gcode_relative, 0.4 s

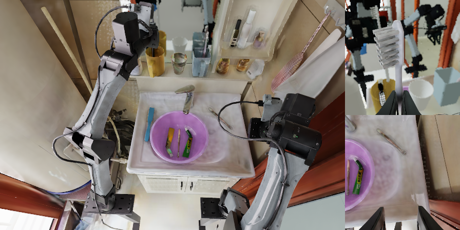R 203 -304 349, 61 -5 -79, -8 -100 0, 32. L 514 66 525, 96 -26 -7, -26 -97 -2, 7. Camera -121 -35 873, 57 3 -82, 4 -100 -1

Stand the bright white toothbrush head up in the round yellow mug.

T1 G91 G1 X0.0 Y0.0 Z0.0 A0.0 B0.0 C0.0 S32.3
T2 G91 G1 X12.4 Y-5.6 Z-43.3 A1.9 B6.8 C0.2 S0.0
